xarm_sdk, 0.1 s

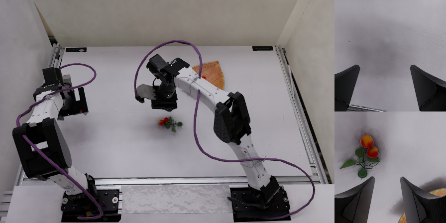R 364 28 90, 2 27 -96, 98 16 7, 43. L 321 407 92, 40 13 -91, 27 -96 -2, 87. Camera -183 24 963, 51 0 -86, 0 -100 -1
right.set_servo_cartesian([363.7, 27.9, 89.8, 175.8, -15.2, 100.5])
right.set_gripper_position(419)
left.set_servo_cartesian([321.1, 406.6, 92.2, -179.0, -24.8, 15.0])
left.set_gripper_position(846)

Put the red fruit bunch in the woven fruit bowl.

right.set_servo_cartesian([342.3, 33.4, 80.8, 179.5, -12.4, 103.8])
right.set_gripper_position(427)
left.set_servo_cartesian([321.2, 406.6, 92.4, -179.0, -24.9, 15.0])
